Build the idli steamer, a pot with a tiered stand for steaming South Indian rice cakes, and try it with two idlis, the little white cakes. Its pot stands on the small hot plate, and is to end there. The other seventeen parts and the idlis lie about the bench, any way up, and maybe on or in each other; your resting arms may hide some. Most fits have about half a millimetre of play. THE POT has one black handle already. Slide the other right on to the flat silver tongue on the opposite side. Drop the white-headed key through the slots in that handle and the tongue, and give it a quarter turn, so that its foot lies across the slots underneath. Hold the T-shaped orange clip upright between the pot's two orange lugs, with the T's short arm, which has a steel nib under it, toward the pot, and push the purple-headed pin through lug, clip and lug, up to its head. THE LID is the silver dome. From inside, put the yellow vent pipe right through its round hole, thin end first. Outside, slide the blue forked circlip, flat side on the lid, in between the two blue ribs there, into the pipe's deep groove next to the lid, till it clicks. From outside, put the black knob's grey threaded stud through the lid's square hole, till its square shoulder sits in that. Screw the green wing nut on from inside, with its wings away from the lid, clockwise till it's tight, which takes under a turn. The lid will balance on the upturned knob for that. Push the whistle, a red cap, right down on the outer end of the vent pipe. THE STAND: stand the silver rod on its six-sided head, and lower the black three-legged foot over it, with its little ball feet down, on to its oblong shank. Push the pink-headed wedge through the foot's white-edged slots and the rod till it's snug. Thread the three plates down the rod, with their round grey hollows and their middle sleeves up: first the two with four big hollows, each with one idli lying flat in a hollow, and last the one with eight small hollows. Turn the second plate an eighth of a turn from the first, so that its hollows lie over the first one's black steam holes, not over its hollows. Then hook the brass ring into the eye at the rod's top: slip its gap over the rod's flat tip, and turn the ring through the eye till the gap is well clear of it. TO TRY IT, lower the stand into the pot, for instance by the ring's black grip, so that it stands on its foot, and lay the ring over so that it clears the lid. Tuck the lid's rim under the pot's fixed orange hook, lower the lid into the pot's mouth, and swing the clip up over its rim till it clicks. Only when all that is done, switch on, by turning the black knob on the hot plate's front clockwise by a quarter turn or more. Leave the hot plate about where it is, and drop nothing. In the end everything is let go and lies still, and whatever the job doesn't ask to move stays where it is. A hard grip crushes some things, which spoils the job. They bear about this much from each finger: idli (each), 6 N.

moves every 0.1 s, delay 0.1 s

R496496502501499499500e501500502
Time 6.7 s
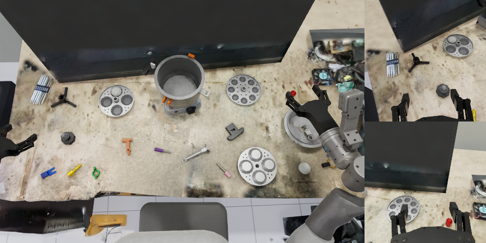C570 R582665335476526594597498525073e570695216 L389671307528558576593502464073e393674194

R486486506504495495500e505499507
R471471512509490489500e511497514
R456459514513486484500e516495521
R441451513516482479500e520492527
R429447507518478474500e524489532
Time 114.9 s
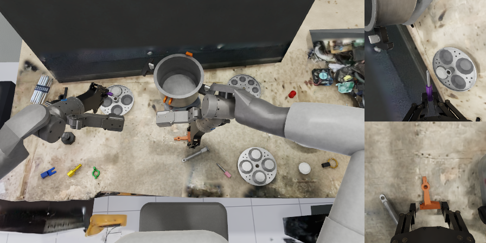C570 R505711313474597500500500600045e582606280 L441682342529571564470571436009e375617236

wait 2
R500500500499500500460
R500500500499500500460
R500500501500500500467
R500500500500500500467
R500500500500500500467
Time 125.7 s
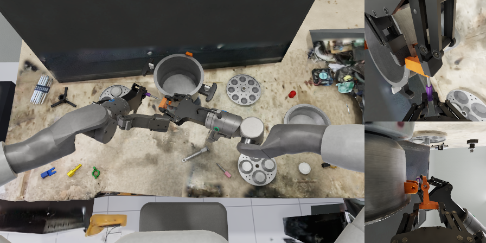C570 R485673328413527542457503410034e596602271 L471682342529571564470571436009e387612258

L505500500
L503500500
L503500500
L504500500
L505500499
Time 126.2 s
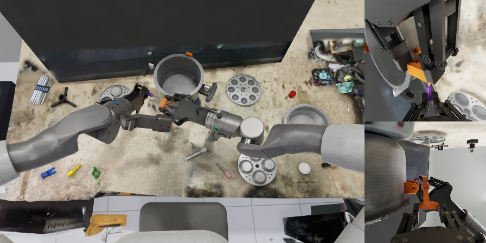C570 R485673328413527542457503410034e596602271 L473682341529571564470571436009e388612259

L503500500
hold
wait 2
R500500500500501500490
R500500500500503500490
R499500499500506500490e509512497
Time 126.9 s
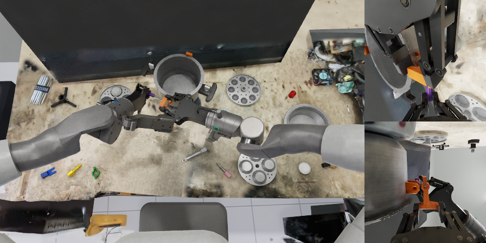C570 R486673329414527544455503411033e597603270 L474682341529571564470571436009e389612260

R498500496500508500490e511516497
R498498496499509501490
R497499495499509500490
R497499496500507500490e504512500
R496500496500504500490e506515499
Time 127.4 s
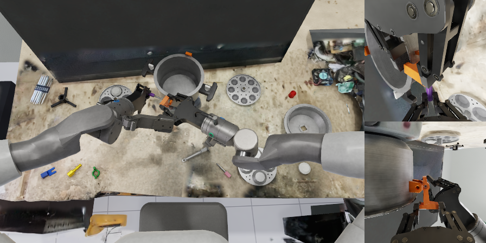C570 R486673330423527557442505419033e599607270 L474682341529571564470571436009e389612260

R498500497
R498500497
R498500498
R499500498e505509498
R498500498e506510498
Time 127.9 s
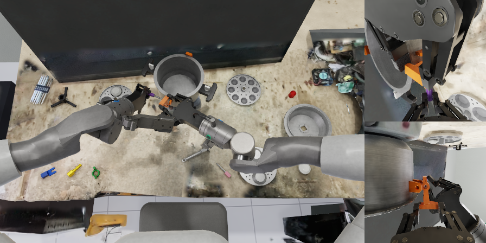C570 R486673330424527559440505420033e600610270 L474682341529571564470571436009e389612260

R498500498
R497500499
R497499499
R498500499500498500490
R499499500500496500490
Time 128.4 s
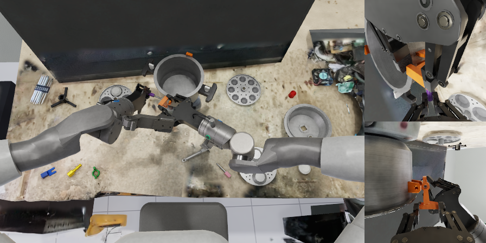C570 R485673329423527557442504419033e602612269 L474682341529571564470571436009e389612260

R502499503500494500490
R504498505500492500490e509506494
R505499506501492500490e508507494
R505498506501492501490
R505499505500494500490
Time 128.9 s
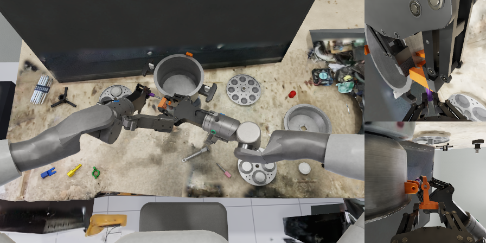C570 R484673328414527544456503410033e603613268 L474682341529571564470571436009e389612260

R506500507500497500490
R504499506
R504499506
R503500504
R503500504
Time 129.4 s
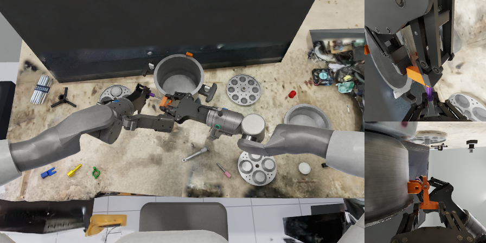C570 R485673329413527540459503409033e604613268 L474682341529571564470571436009e389612260

R503500504
R503500504
R503500504
R502500504
R502500503
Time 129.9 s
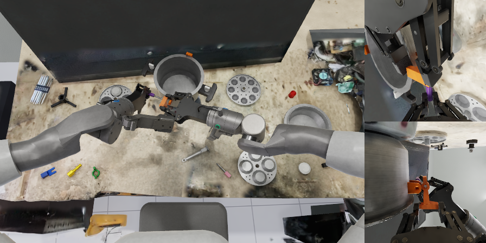C570 R485673329413527540459503409033e604614268 L474682341529571564470571436009e389612260

R502500503
R502500503
R502500502
hold
hold
hold
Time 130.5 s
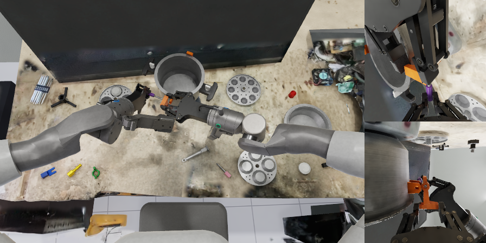C570 R486673330413527541458503409033e604614267 L474682341529571564470571436009e389612260

hold
R500500500501500499490
R499500499501501498490
R499499498500503498490
R497499494499504498490
R493500488499504500490
R493500488499505500490
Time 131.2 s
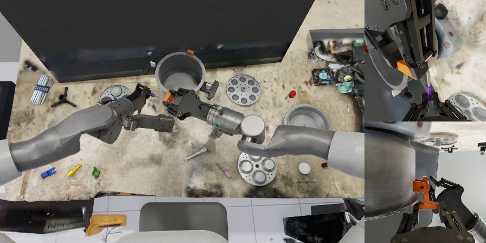C570 R488673333418529550449506414033e604613267 L474682341529571564470571436009e389612260

R492500487499504500490
R492501487498504501490
R491501487498503501490
R491502487498501501490
R491502487
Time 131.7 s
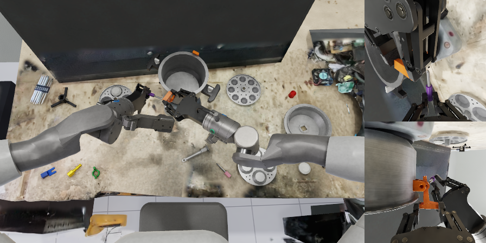C570 R488672333425529560439507421033e604613268 L474682341529571564470571436009e389612260

R492502488498497500490
R492502487498497500490
R492502487499497500490
R491502488499497501490
R491502488498496501490
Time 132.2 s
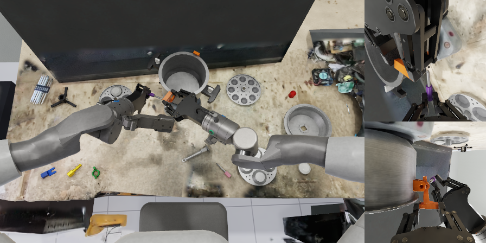C570 R488672333425529560439507421033e603613268 L474682341529571564470571436009e389612260

R492501489499497500490
R495500493
R496500495
R497500496
R497500496
